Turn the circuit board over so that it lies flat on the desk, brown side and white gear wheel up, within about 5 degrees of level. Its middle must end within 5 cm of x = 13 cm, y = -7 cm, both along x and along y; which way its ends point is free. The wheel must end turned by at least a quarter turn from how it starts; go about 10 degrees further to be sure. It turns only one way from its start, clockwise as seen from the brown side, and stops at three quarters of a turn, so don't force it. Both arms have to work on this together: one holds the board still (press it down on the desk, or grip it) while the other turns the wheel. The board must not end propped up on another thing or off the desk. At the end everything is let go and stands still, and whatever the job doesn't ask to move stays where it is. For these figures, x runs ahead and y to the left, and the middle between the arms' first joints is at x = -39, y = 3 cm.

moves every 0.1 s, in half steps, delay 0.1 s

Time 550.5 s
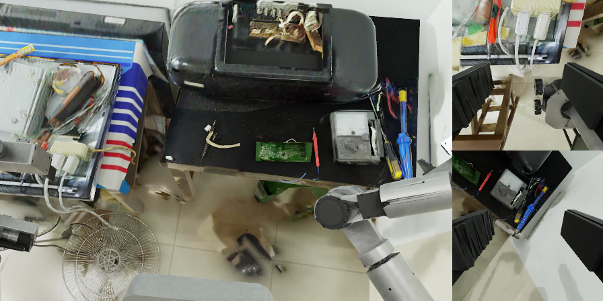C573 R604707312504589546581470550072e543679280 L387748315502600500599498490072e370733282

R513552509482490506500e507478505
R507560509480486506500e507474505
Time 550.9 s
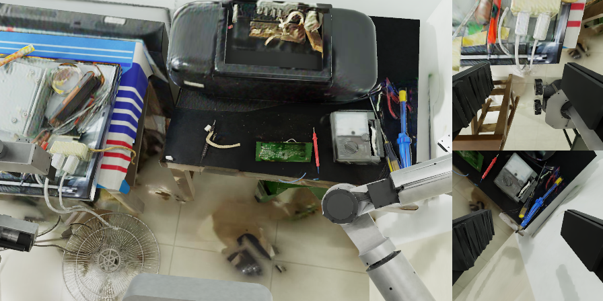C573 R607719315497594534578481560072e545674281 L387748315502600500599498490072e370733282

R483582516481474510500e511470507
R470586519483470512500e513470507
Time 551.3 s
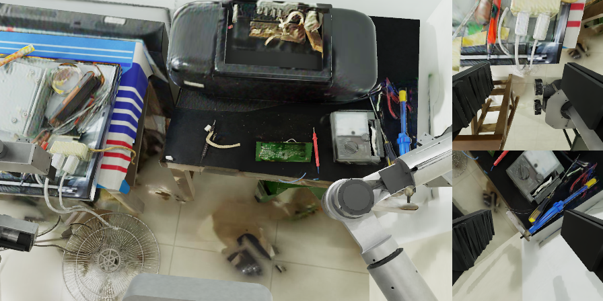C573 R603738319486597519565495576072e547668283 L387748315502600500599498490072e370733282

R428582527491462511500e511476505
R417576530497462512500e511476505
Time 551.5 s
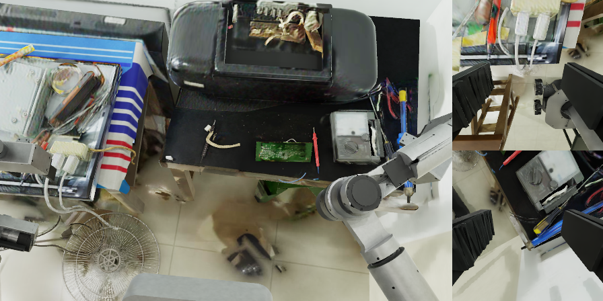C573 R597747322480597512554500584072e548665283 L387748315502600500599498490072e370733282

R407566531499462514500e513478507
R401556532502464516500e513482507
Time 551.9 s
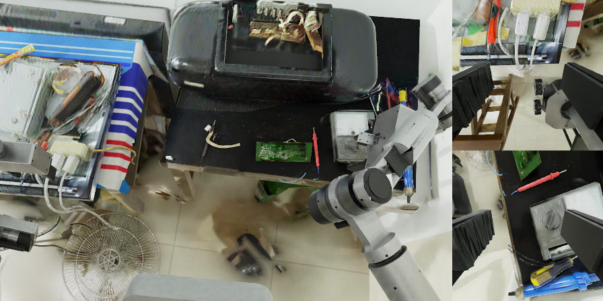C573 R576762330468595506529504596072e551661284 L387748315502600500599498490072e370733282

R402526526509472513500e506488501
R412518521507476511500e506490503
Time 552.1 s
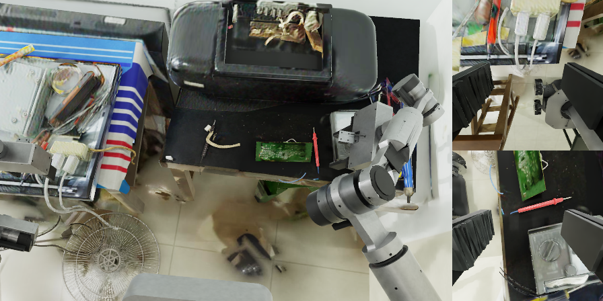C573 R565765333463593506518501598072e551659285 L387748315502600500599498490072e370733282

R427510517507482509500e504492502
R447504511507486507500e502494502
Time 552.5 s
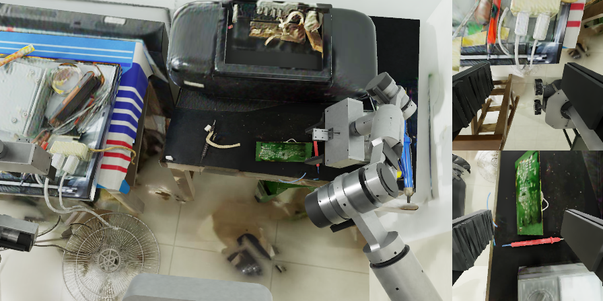C573 R551768336457590506506497600072e552658285 L387748315502600500599498490072e370733282

hold
hold
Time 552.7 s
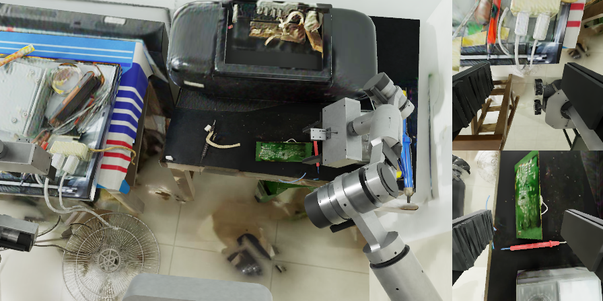C573 R551768337456590506506496600072e552657285 L387748315502600500599498490072e370733282

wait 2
R498510502500498500495
R498520504500498500495
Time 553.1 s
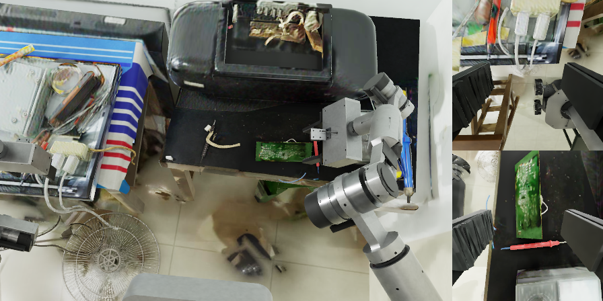C573 R550768337457590506505496600070e552658285 L387748315502600500599498490072e370733282

R498524504498498500494
R498524504498498500495
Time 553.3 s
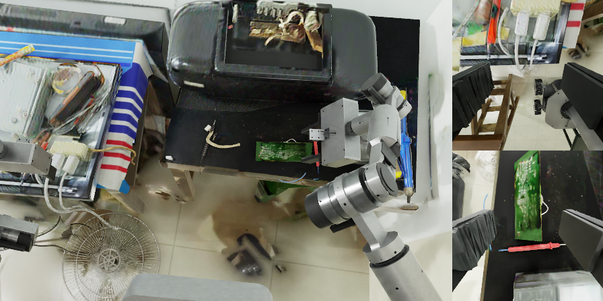C573 R550770337456590505504496600065e552659285 L387748315502600500599498490072e370733282

R498524504500498500494
R498524504500498500495e517506508
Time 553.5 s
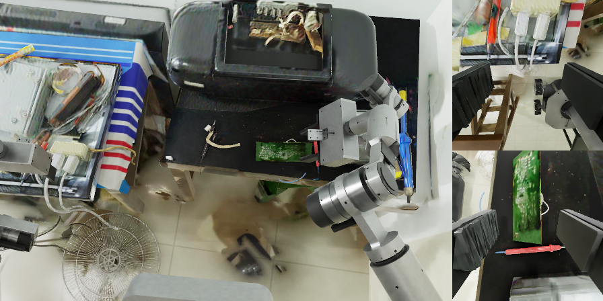C573 R550773338456590505503496600061e554661286 L387748315502600500599498490072e370733282

R498524502500498500495e517506510
R496522500
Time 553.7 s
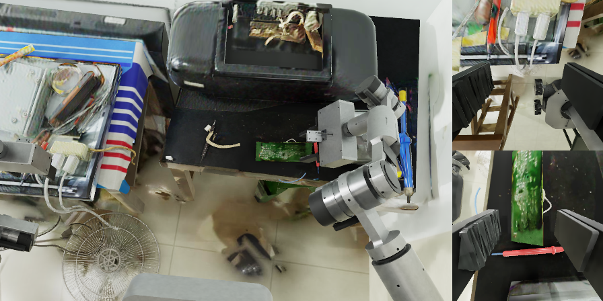C573 R550776338457590504502496600056e555663287 L387748315502600500599498490072e370733282

R498522502500500500495
R500524500
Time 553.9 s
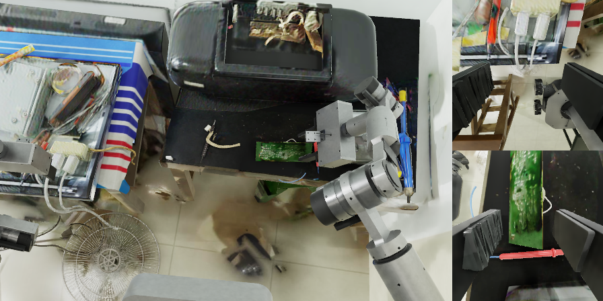C573 R549778339456590504502496600052e556664288 L387748315502600500599498490072e370733282

R502524500498500500495
R500526500
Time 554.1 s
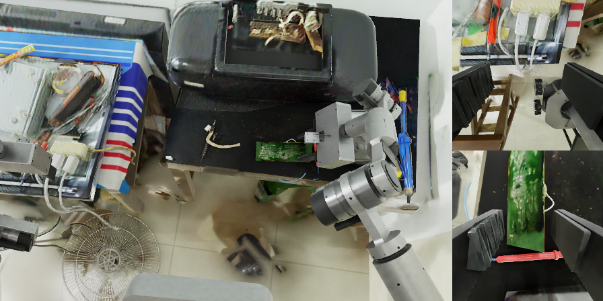C573 R549780339456590504502496600049e557666288 L387748315502600500599498490072e370733282

R500518498500500500488
R502508498500500500489e511496505
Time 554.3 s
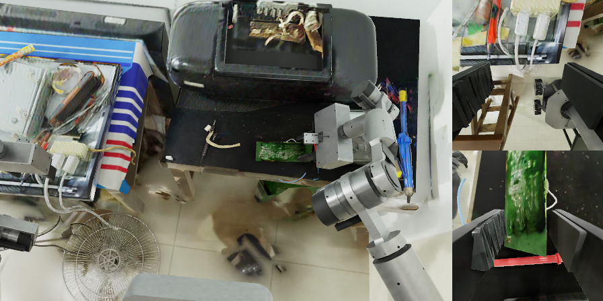C573 R549783339456590504502497600042e557668289 L387748315502600500599498490072e370733282

R502498498500500500491e508486503
R498488496500500500492
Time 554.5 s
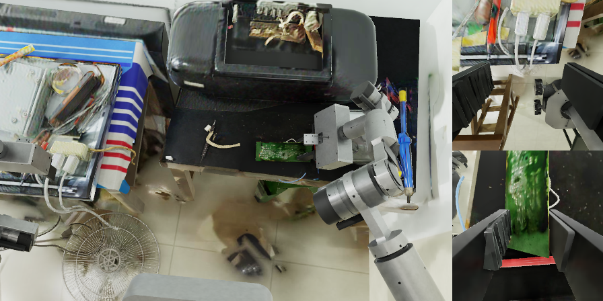C573 R549783339456590504502497600033e558667289 L387748315502600500599498490072e370733282

R499488494500500500489
R499488492500500500492
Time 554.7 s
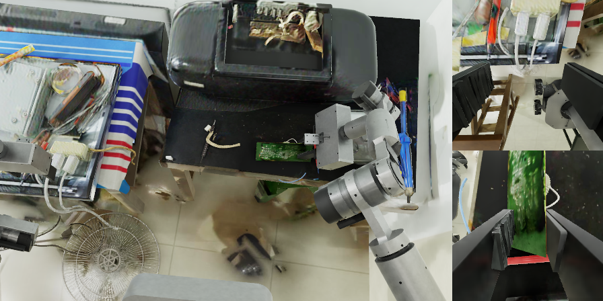C573 R550782338456590504503497600026e558666289 L387748315502600500599498490072e370733282

R499486486500500500490
R498488484500500500492
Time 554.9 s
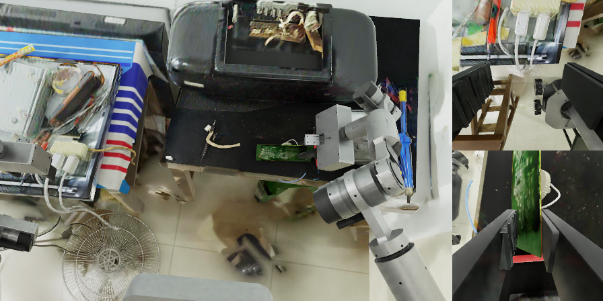C573 R550781337456590504503497600018e557664289 L387748315502600500599498490072e370733282

R500488482500500500490
R500486478500500500492e502468498
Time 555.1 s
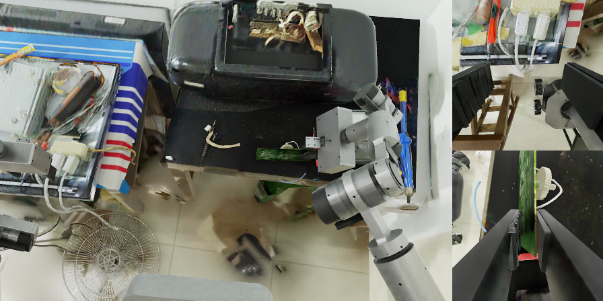C573 R550780335457590504503497600008e557662288 L387748315502600500599498490072e370733282

R499490488e508472501
R496490500
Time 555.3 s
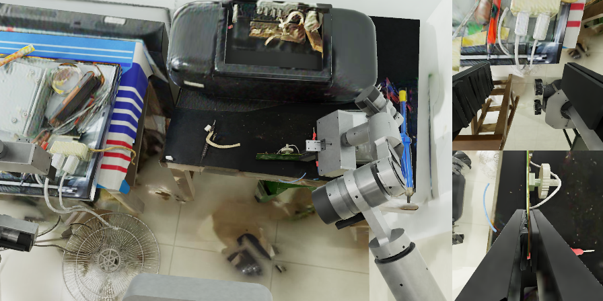C573 R549779333457590504502497600002e556659288 L387748315502600500599498490072e370733282

R496488504
R498482504
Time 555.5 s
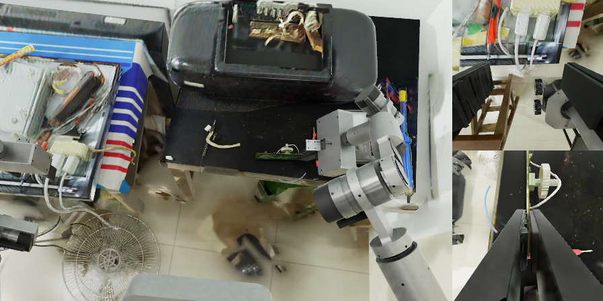C573 R549777333457590504503497600003e557658288 L387748315502600500599498490072e370733282

R498480504
R497480506
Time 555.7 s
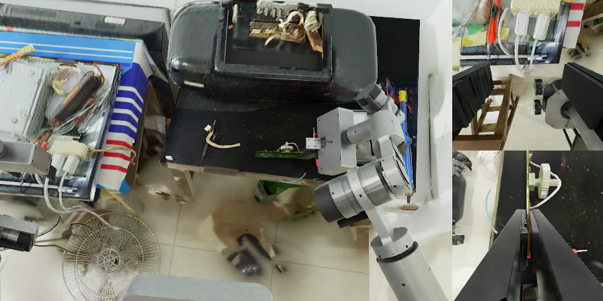C573 R549775334456590504503497600003e557657287 L387748315502600500599498490072e370733282

R498488504e508486501
Re510490503
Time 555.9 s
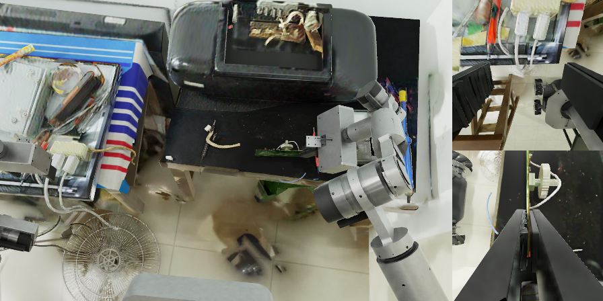C573 R549774334457590504503497600003e557656287 L387748315502600500599498490072e370733282

hold
hold
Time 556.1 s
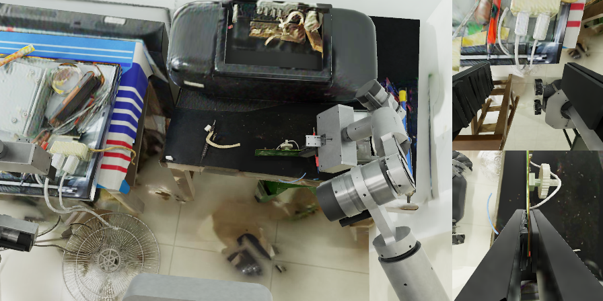C573 R549773334457590504502497600003e557655287 L387748315502600500599498490072e370733282

hold
R497500508516494502500
R493502515533488505500
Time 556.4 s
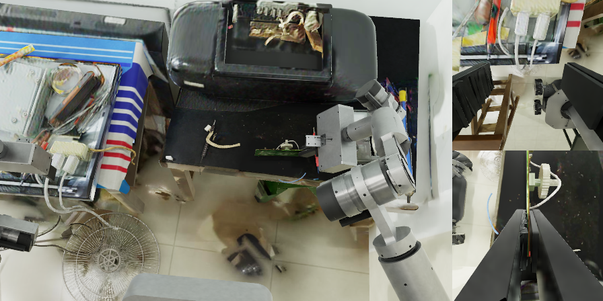C573 R549773335456590506501494600003e558654287 L387748315502600500599498490072e370733282

R489500515533488505500
R489500515533490505500
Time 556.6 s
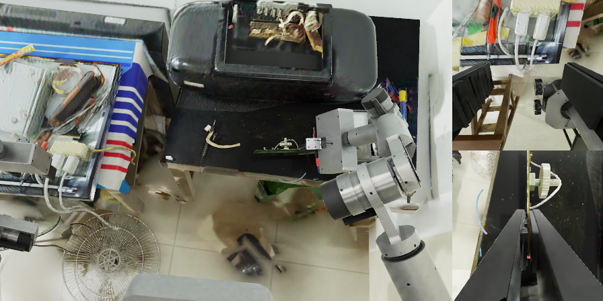C573 R548774336454588515496481598003e559652287 L387748315502600500599498490072e370733282

R491502515533490505500e548482513
R491506515533490505500e554494517
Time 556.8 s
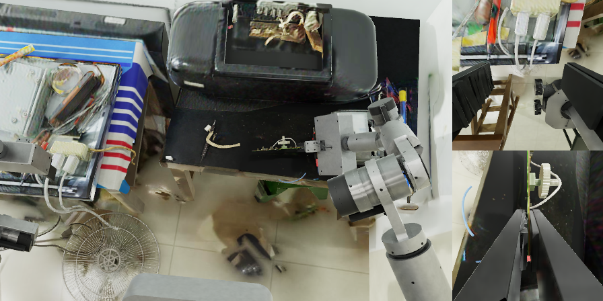C573 R547774338452584525492468594003e563650288 L387748315502600500599498490072e370733282

R490510517533490505500
R493516515529492505500
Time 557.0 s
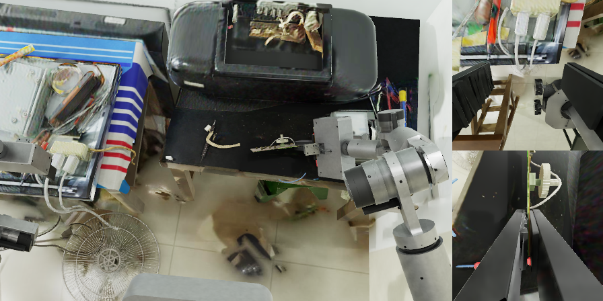C573 R546775341450580534488455588003e568650290 L387748315502600500599498490072e370733282

R495520513527492505500
R495524511526492503500
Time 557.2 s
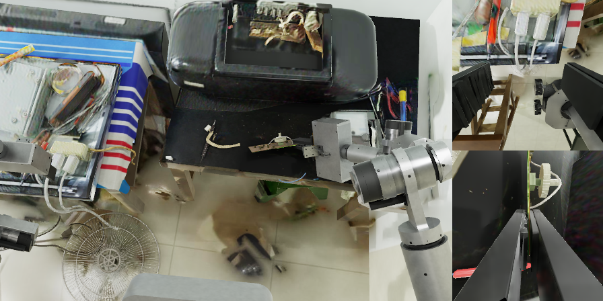C573 R545776342447574541485445582003e572653292 L387748315502600500599498490072e370733282

R495524511526492503500
R495524511526492503500
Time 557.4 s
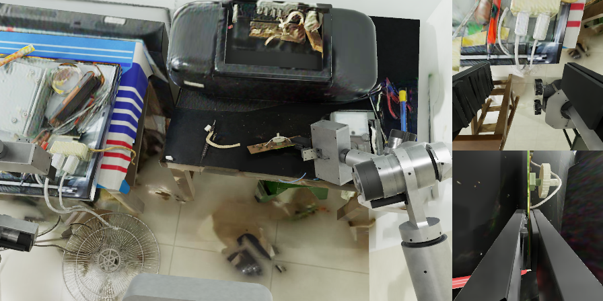C573 R544778344444569546483436575003e574658293 L387748315502600500599498490072e370733282

R500520502514496501508
R503512494502500500508
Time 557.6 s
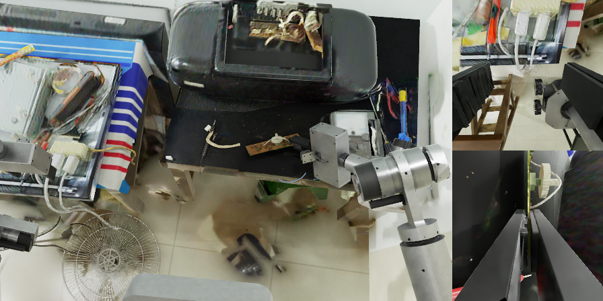C573 R544781345442564550482430569005e575663294 L387748315502600500599498490072e370733282

R501504494500500500511
R503502490500500500509
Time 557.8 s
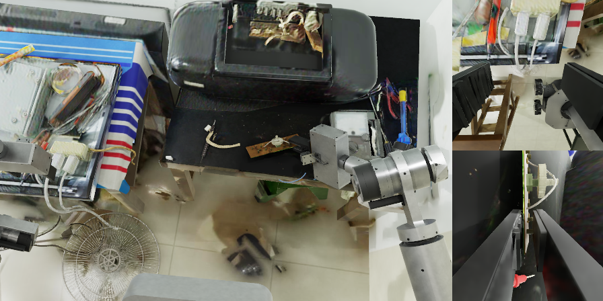C573 R544781344442564551482429568013e575664294 L387748315502600500599498490072e370733282

R505502487500500500510
R505502485500500500509
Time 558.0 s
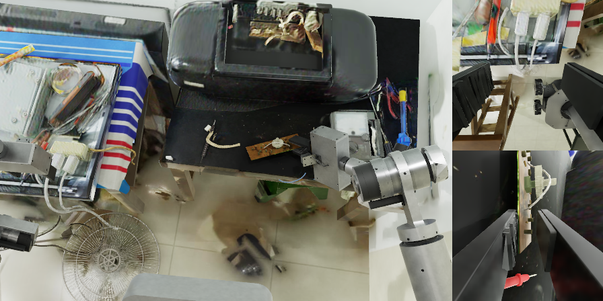C573 R544782343442564551482429568022e575664294 L387748315502600500599498490072e370733282

R504502482
R506502479
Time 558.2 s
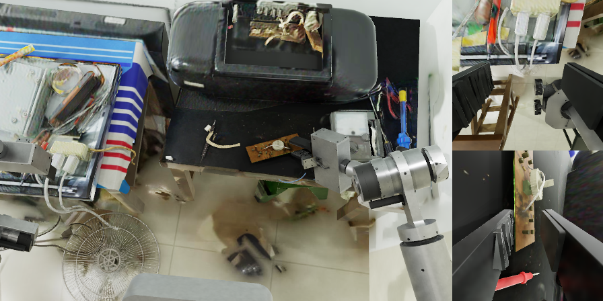C573 R544782341442564551482429568027e575664294 L387748315502600500599498490072e370733282

R505502487
R503502488
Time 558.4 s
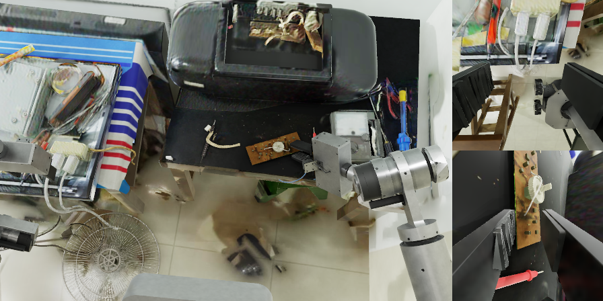C573 R545782339442564551482429568027e575664294 L387748315502600500599498490072e370733282

R504500483
R503500488
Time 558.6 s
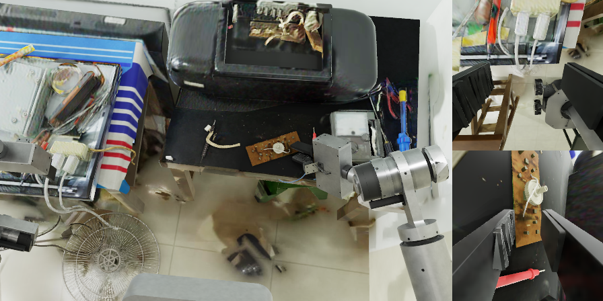C573 R545782338442563551483429568027e576665294 L387748315502600500599498490072e370733282

R501490492500500500507
R503480492500500500507
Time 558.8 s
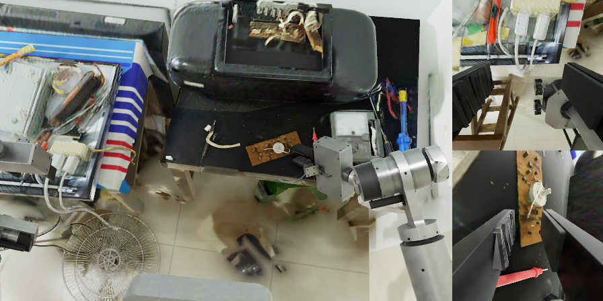C573 R546782336442564551483429569030e576664294 L387748315502600500599498490072e370733282

R502476496500500500512
R500474500500500500510
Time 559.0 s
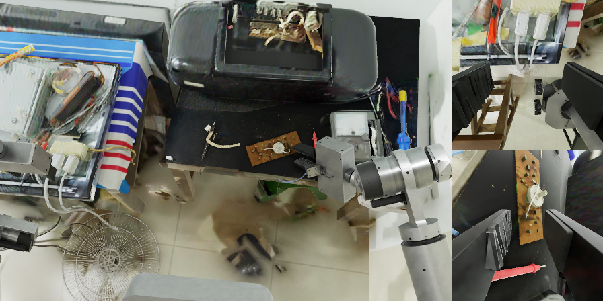C573 R546779336442564551483429569038e576662294 L387748315502600500599498490072e370733282

R498472504500500500512
R499474506500500500510
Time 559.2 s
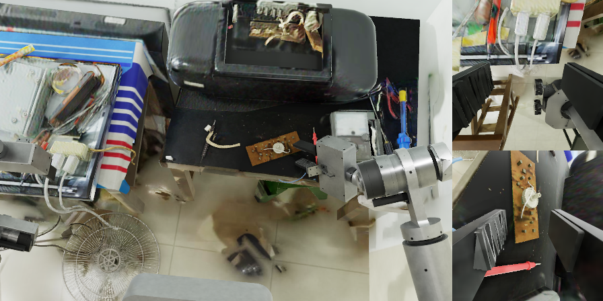C573 R546777336442564551483429569048e576659294 L387748315502600500599498490072e370733282

R498486504
R498496502
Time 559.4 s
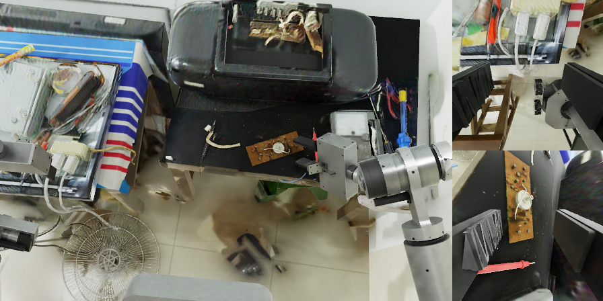C573 R546774336442563551483429569054e575657293 L387748315502600500599498490072e370733282

hold
hold
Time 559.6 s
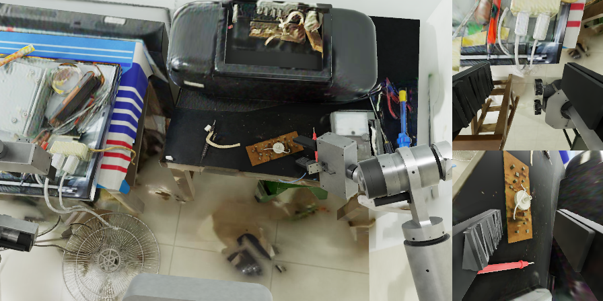C573 R546774337442563551483429569054e575657293 L387748315502600500599498490072e370733282

L504502504e500500500
L513504511502504498500e500500502
L528504519506508495500e502498502
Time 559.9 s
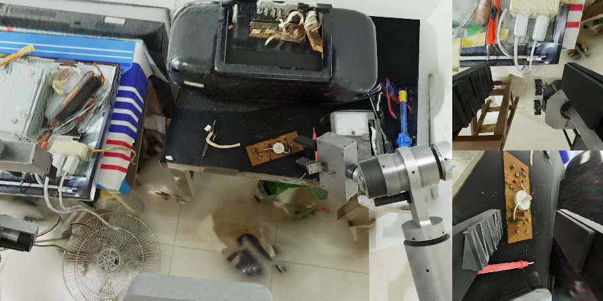C573 R546774337442563551483429569054e575657293 L388749316503600501599497489072e370732282

L543506526506510495500e507496505
L555510533508512495500e509496507
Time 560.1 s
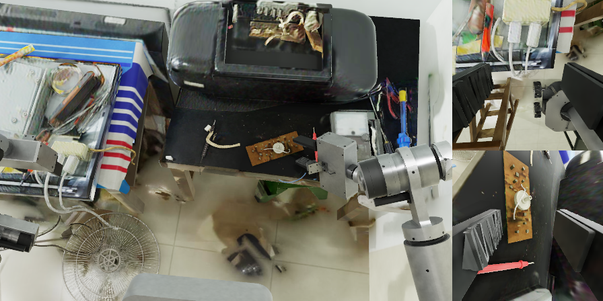C573 R546774337442563551483429569054e575657293 L392749319505600503599496486072e370732283

L570510539509514493500e509496507
L581512542511518491500e509494509
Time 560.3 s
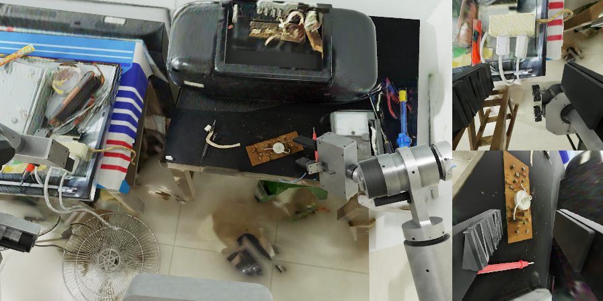C573 R546774337442563551483429569054e575657293 L399750323508600506598494481072e371732283

L591516543513520491500e511494509
L601518542513522491500e513492511
